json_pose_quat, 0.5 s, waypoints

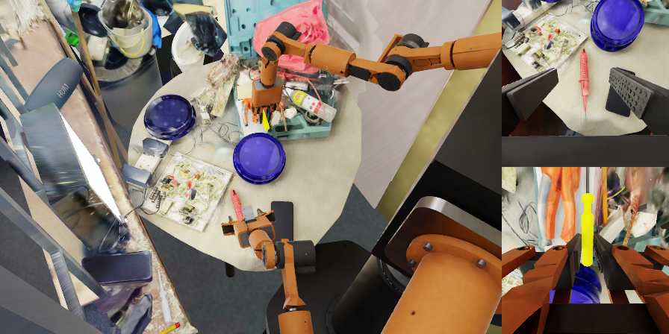R 571 -289 79, 9 -7 -99, -63 -77 0, 16. L 403 41 124, 50 -40 -77, -62 -79 1, 71. Camera 97 430 1202, 31 -42 -86, -81 -59 0
{"right": {"position": [0.571, -0.289, 0.079], "rotation": [0.021, 0.940, -0.336, 0.053], "gripper": 0.016}, "left": {"position": [0.403, 0.041, 0.124], "rotation": [0.117, 0.889, -0.306, 0.319], "gripper": 0.071}}

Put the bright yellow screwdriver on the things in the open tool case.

{"right": {"position": [0.574, -0.285, 0.080], "rotation": [0.020, 0.940, -0.337, 0.054], "gripper": 0.010}, "left": {"position": [0.402, 0.042, 0.121], "rotation": [0.114, 0.889, -0.309, 0.317], "gripper": 0.073}}
